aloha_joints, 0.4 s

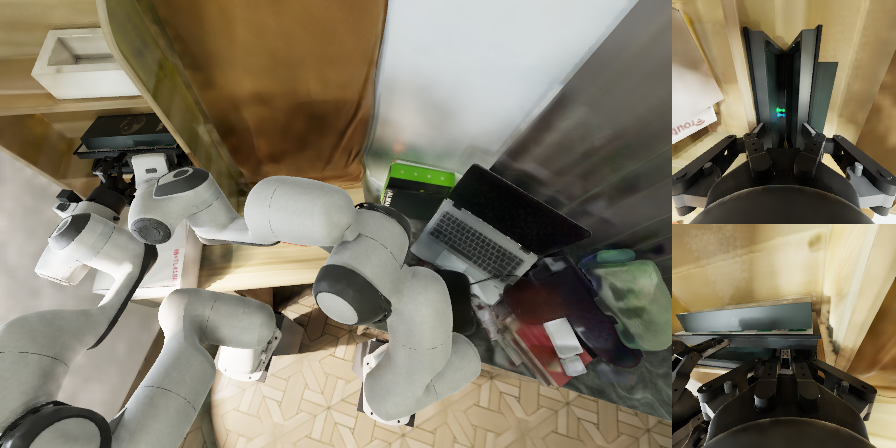R joints 38 32 41 -91 -96 137 63, 349 517 356, 72 51 -47, 48 -86 -18, 12. L joints 4 -55 59 -158 -72 160 -10, 306 600 358, 97 13 -20, 19 5 98, 59. Camera -3 -39 1055, 37 9 -92, 25 -97 1
[0.076, -0.954, 1.029, -2.755, -1.264, 2.801, -0.175, 0.70, 0.655, 0.556, 0.711, -1.585, -1.680, 2.394, 1.098, 0.14]

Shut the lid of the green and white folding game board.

[0.076, -0.952, 1.033, -2.757, -1.263, 2.802, -0.172, 0.70, 0.657, 0.551, 0.710, -1.592, -1.689, 2.395, 1.116, 0.27]
